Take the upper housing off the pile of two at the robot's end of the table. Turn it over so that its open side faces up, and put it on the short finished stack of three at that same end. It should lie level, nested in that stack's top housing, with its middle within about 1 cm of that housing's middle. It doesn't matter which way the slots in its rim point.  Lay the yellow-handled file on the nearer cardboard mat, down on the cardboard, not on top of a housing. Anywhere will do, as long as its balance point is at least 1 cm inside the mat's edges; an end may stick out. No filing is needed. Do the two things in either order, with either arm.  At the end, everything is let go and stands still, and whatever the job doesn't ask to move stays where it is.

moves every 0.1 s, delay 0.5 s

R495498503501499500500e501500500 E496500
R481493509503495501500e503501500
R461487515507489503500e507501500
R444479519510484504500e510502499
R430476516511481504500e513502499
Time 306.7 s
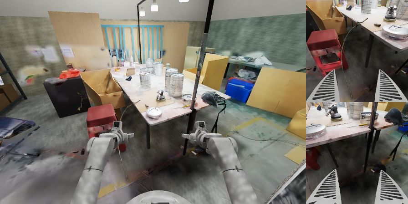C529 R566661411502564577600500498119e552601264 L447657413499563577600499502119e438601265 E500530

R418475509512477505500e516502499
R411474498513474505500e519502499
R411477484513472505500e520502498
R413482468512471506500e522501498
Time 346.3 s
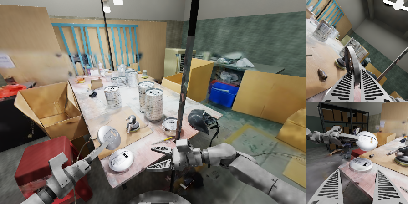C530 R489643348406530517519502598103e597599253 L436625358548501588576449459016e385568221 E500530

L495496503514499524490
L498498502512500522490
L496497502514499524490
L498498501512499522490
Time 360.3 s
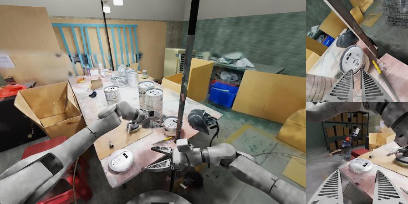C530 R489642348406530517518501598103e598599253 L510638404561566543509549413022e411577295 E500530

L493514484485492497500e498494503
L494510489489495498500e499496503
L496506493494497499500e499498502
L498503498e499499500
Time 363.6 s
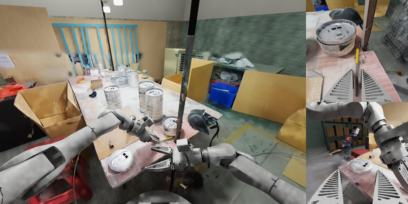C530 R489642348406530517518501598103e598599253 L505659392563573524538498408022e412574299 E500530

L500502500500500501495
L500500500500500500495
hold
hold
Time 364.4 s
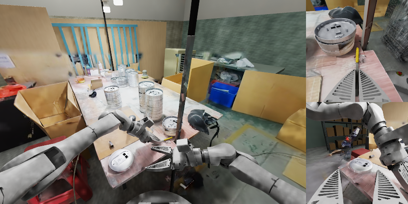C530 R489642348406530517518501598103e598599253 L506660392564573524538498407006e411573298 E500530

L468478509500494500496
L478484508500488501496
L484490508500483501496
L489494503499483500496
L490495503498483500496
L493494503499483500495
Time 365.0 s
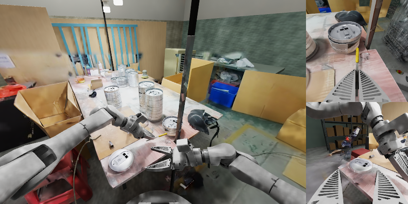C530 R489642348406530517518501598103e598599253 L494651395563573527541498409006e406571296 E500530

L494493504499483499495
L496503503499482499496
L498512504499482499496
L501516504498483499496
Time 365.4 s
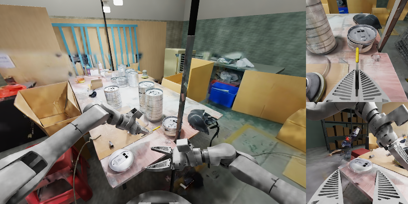C530 R489642348406530517518501598103e598599253 L486646400553574543564499423006e404575290 E500530

L499515507499482499496
L499514507499482499496
L499516505499482499496e536520493
L498514507499482499496e537517494
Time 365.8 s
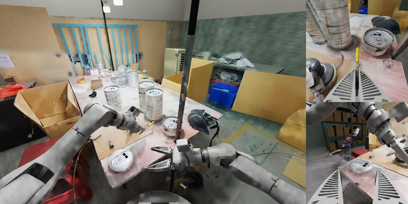C530 R489642348406530517518501598103e598599253 L482645404539573556582499443006e411585286 E500530

L499513507499483499496
L503508504500490499496
L504507504500491499496
L495508507500489500496
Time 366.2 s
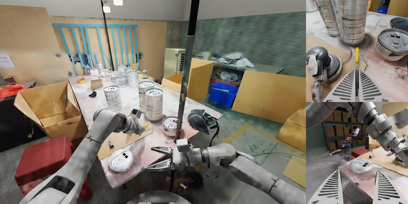C530 R489642348406530517518501598103e598599253 L478650408522573564595500467006e425594282 E500530

L500507505500490499496
L499505503500493499496
L501505501500497499496
L500506501
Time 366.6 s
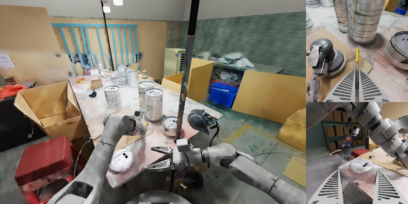C530 R489642348406530517518501598103e598599253 L476654411510574567599499486006e437599281 E500530

L499507500e494499501
L499507500e493499501
L497507500
L499504500
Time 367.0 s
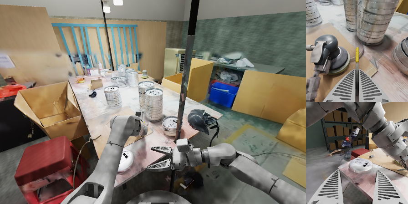C530 R489642348406530517518501598103e598599253 L476656412504573568600498496006e443600280 E500530

L501502500
L501502500
hold
hold
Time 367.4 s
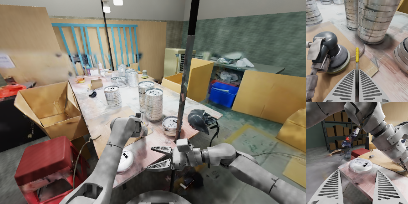C530 R489642348406530517518501598103e598599253 L475658412504573568600498496006e442600280 E500530

hold
hold
hold
hold
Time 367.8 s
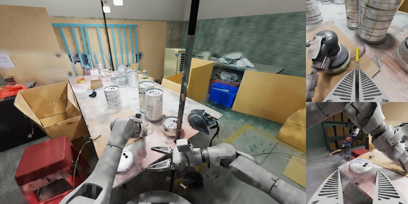C530 R489642348406530517518501598103e598599253 L475659412504573568600498496006e442600280 E500530

L501500500500500500516
L501500500500500500516
L500500500500500500513
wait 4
L500483493
L500465486
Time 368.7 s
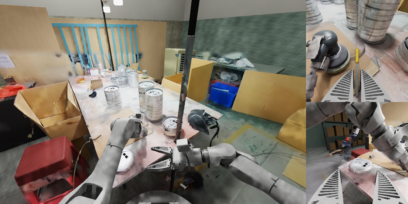C530 R489642348406530517518501598103e598599253 L475659412504573568600498496019e442600280 E500530

L500456484
L501457484
L501475490
L492487498e489497505
L495495501
L499498501
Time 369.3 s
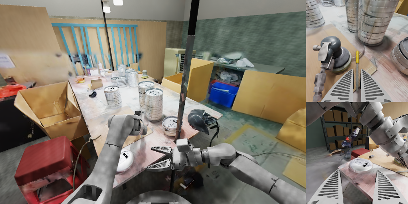C530 R489642348406530517518501598103e598599253 L475648408503573568600499496019e442600279 E500530

hold
hold
L499498501
L499498501
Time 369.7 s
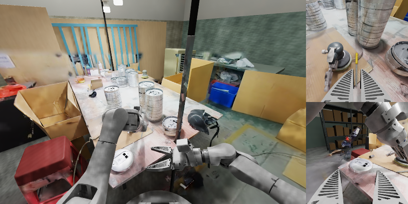C530 R489642348406530517518501598103e598599253 L475642405504574568600498496019e440600279 E500530

hold
hold
hold
hold
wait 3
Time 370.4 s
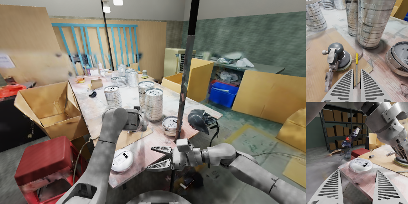C530 R489642348406530517518501598103e598599253 L475642405504574568600498496019e440600280 E500530

hold
hold
hold
hold
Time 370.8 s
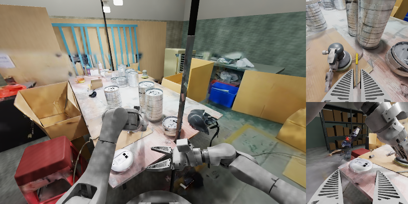C530 R489642348406530517518501598103e598599253 L475642406504573568600498496019e440600280 E500530

hold
hold
hold
hold
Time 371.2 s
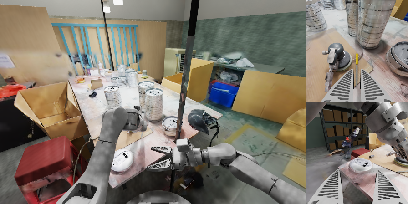C530 R489642348406530517518501598103e598599253 L475642406504573568600498496019e440600280 E500530

done
